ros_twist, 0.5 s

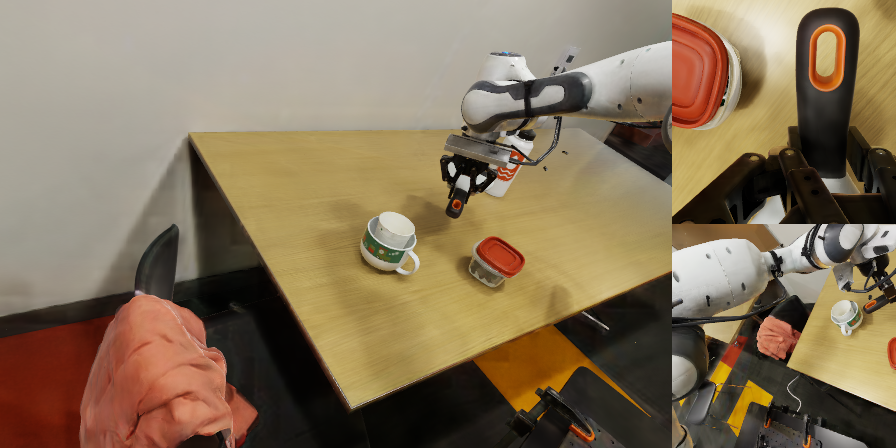R 617 -369 163, -14 -9 -99, 92 37 -16, 35. Camera 278 624 683, 45 -68 -58, -67 -68 28

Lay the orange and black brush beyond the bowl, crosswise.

twist: {linear: {x: -0.001, y: -0.001, z: -0.137}, angular: {x: -0.01, y: 0.01, z: -0.45}}
gripper: {position: 0.000}
